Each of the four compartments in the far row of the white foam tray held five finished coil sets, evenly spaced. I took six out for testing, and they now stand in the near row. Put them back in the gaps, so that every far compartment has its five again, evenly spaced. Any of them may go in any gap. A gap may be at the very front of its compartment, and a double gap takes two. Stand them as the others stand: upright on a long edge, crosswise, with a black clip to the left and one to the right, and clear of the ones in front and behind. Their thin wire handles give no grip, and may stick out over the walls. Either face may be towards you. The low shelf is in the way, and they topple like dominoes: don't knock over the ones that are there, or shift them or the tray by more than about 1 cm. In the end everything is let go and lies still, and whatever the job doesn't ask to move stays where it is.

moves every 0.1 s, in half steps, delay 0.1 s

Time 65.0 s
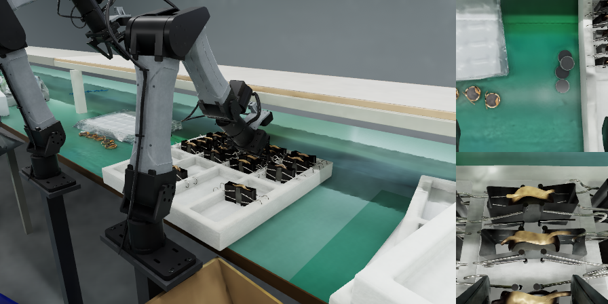C520 R522584475551562560575502434055 L419522514538585537575494434098

hold
hold
R500500500502500500540
R500500500500500500540
R500500500500500500526
R500500500500500498505
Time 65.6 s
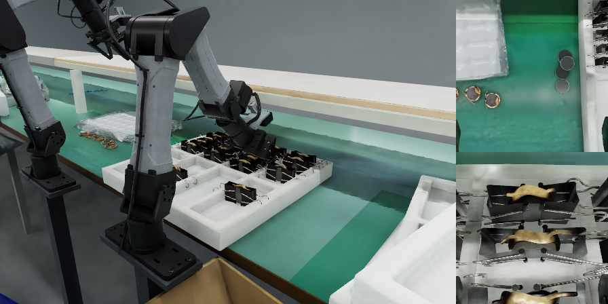C520 R522585475551562560575502434095 L419522514538585537575494434098

hold
hold
hold
hold
R482506474496504502500
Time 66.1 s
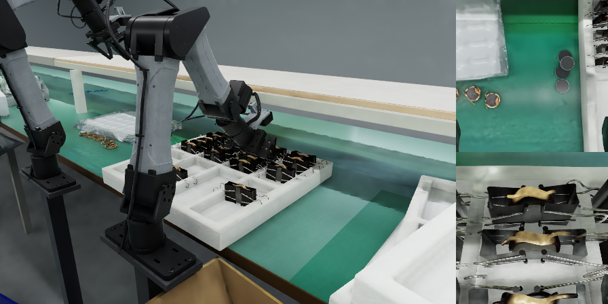C520 R522584475551562560575502434097 L419522514538585537575494434098

R464510449492508503500
R466510449494508504500
R462480451498508500500
R456466446
R443440439
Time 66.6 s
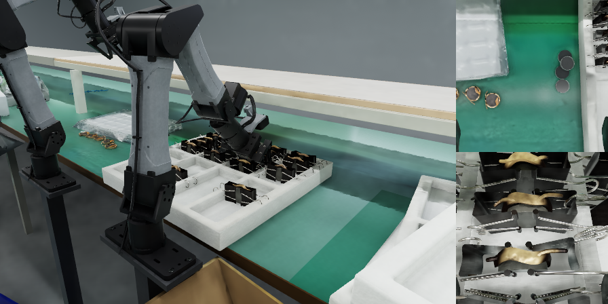C520 R517585468550565557574501433097 L419522514538585537575494434098

R437424441504504496500
R428444448504502496500
R423470454504502496500
R427498454
R428506450500504498500
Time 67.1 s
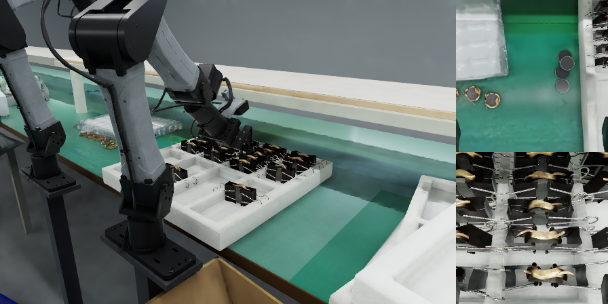C520 R501574458549564559577501436097 L419522514538585537575494434098

R430504452502504496500
R441502457502504496500
R445504457502506496500
R441504455502506496500
R441506455502506496500
